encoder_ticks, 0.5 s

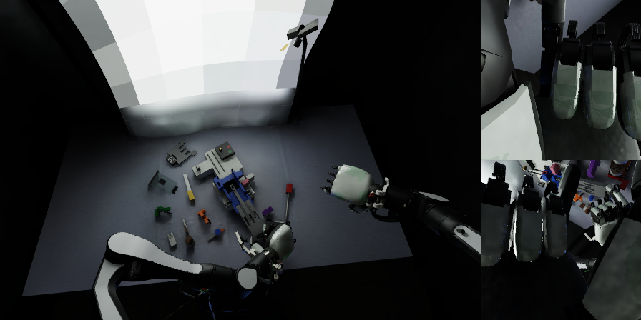R joints -65 -20 55 -34 58 -39, 356 -313 197, -32 36 -88, -67 -74 -6, 55, tips 50 116 67, 57 39 75, 21 75 0, 32 74 -16, 44 72 -32. L joints 36 -98 42 102 50 18, 299 -84 68, 15 9 -98, 42 -91 -2, 42, tips 37 -107 69, 40 -42 76, 15 -76 5, 30 -74 -7, 46 -73 -20. Camera 135 9 953, 45 -5 -89, -11 -99 0
1304,1816,2672,1656,2707,1605,55,50,116,67,57,39,75,21,75,0,32,74,-16,44,72,-32,2459,936,2527,3212,2612,2253,42,37,-107,69,40,-42,76,15,-76,5,30,-74,-7,46,-73,-20

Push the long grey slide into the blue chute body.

1304,1816,2672,1656,2707,1605,61,50,115,67,57,39,74,21,75,0,32,74,-16,44,72,-32,2448,974,2548,3209,2556,2246,0,37,-107,69,40,-42,76,16,-76,5,30,-74,-7,46,-73,-20
